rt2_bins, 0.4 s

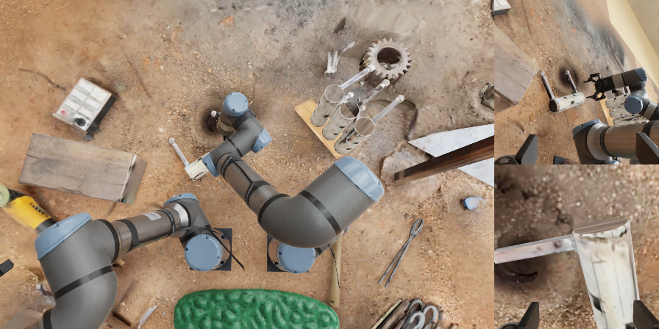R 439 115 115, -4 21 -98, -92 -38 -4, 87. L -14 602 478, 69 -56 -47, 4 -61 79, 88. Camera 80 3 1257, 21 1 -98, 2 -100 -1

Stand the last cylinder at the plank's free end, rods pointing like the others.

0 105 133 126 138 120 148 1 128 128 128 128 128 128 0
